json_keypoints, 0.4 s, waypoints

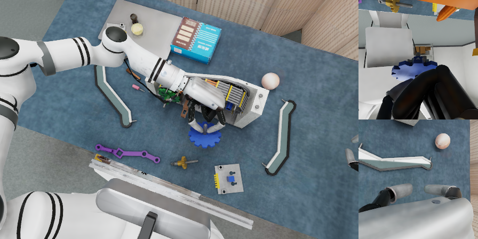R 349 -407 218, 43 40 -81, 88 -1 47, 18, tips 3 100 118, -8 119 144, -14 81 85, -30 80 74, -46 82 66. L 260 -38 217, -89 -29 -36, 28 -96 8, 9, tips 6 100 115, 27 110 140, 22 86 74, 40 82 70, 57 84 62. Camera 138 -5 751, 24 8 -97, 33 -94 1
{"right": {"points": [296.8, -455.3, 314.8, 332.3, -407.0, 209.1, 365.6, -407.3, 226.9], "thumb": [3.2, 99.9, 118.1], "index": [-7.6, 119.0, 144.3], "middle": [-13.5, 80.8, 85.4], "ring": [-29.8, 80.4, 74.2], "little": [-46.4, 81.9, 66.4]}, "left": {"points": [366.1, -3.7, 259.8, 263.7, -52.2, 217.7, 255.6, -24.1, 215.3], "thumb": [6.4, 100.1, 114.8], "index": [27.0, 110.3, 140.3], "middle": [21.6, 86.0, 73.6], "ring": [40.4, 81.7, 69.7], "little": [56.8, 83.9, 61.6]}}

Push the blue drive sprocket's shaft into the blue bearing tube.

{"right": {"points": [296.8, -455.3, 314.7, 330.4, -406.8, 208.1, 367.5, -407.2, 227.9], "thumb": [3.2, 100.0, 117.9], "index": [-7.6, 118.1, 144.0], "little": [-46.5, 81.8, 66.5]}, "left": {"points": [367.5, -3.4, 261.5, 263.9, -48.0, 219.2, 258.3, -28.9, 217.5], "thumb": [6.5, 99.9, 115.3], "index": [27.0, 110.5, 140.4], "little": [56.8, 83.9, 61.7]}}
